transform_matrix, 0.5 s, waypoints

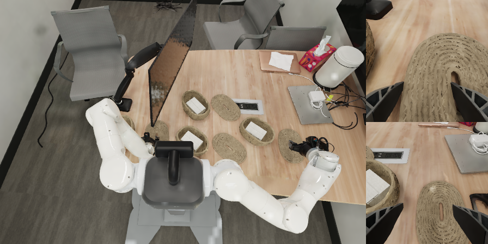R 275 -667 147, 71 0 -71, -1 -100 -1, 74. L 333 184 13, 71 6 -70, 9 -100 0, 69. Camera -160 -29 1204, 46 0 -89, 3 -100 1
right matrix: 0.709 -0.010 0.706 0.275 -0.014 -1.000 -0.001 -0.667 0.705 -0.009 -0.709 0.147; gripper: 0.074
left matrix: 0.699 0.087 0.710 0.333 0.060 -0.996 0.064 0.184 0.713 -0.002 -0.701 0.013; gripper: 0.069

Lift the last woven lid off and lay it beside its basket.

right matrix: 0.704 -0.004 0.710 0.275 -0.011 -1.000 0.005 -0.668 0.710 -0.011 -0.704 0.147; gripper: 0.073
left matrix: 0.698 0.083 0.711 0.335 0.057 -0.997 0.061 0.182 0.714 -0.002 -0.700 0.010; gripper: 0.079
